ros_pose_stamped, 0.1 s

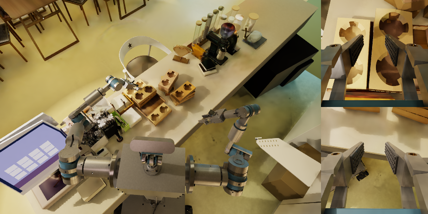R 418 -299 229, 27 42 -87, 83 -55 -1, 38. L 717 183 123, 42 -41 -81, -63 -78 7, 39. Camera -162 -34 1406, 48 2 -87, 7 -100 2
right_pose: {position: {x: 0.4178, y: -0.2986, z: 0.2291}, orientation: {x: -0.852, y: -0.457, z: -0.224, w: 0.124}}
right_gripper: {position: 0.0384}
left_pose: {position: {x: 0.7171, y: 0.1829, z: 0.1227}, orientation: {x: 0.899, y: -0.307, z: 0.281, w: 0.134}}
left_gripper: {position: 0.0392}

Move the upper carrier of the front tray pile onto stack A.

right_pose: {position: {x: 0.4178, y: -0.2987, z: 0.2292}, orientation: {x: -0.852, y: -0.457, z: -0.224, w: 0.124}}
right_gripper: {position: 0.0402}
left_pose: {position: {x: 0.6887, y: 0.2063, z: 0.1235}, orientation: {x: 0.895, y: -0.331, z: 0.259, w: 0.152}}
left_gripper: {position: 0.0403}
